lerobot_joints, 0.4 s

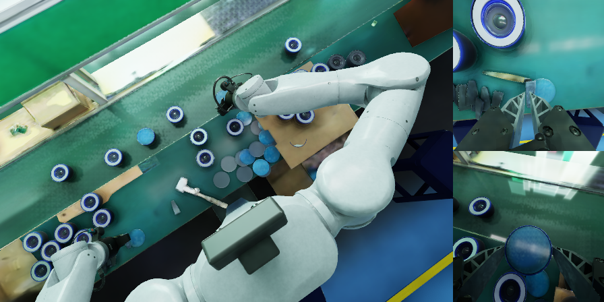R joints -27 -23 -3 -119 106 26 -44, 406 -184 108, 48 12 -87, 25 -97 0, 71. L joints 26 13 18 -116 -93 47 14, 173 416 48, 0 0 -100, -9 -100 0, 7. Camera 123 -13 908, 14 -9 -99, -55 -84 -1
{"right_j1.pos": -27.3, "right_j2.pos": -22.6, "right_j3.pos": -3.4, "right_j4.pos": -119.4, "right_j5.pos": 105.9, "right_j6.pos": 26.5, "right_j7.pos": -44.2, "right_grip.pos": 86, "left_j1.pos": 26.2, "left_j2.pos": 13.2, "left_j3.pos": 18.0, "left_j4.pos": -116.3, "left_j5.pos": -92.8, "left_j6.pos": 46.8, "left_j7.pos": 13.8, "left_grip.pos": 9}

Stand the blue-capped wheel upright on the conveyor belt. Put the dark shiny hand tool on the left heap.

{"right_j1.pos": -29.7, "right_j2.pos": -35.1, "right_j3.pos": -1.7, "right_j4.pos": -109.7, "right_j5.pos": 106.4, "right_j6.pos": 25.6, "right_j7.pos": -47.1, "right_grip.pos": 71, "left_j1.pos": 27.6, "left_j2.pos": 15.0, "left_j3.pos": 17.6, "left_j4.pos": -112.2, "left_j5.pos": -90.2, "left_j6.pos": 45.9, "left_j7.pos": 8.4, "left_grip.pos": 7}
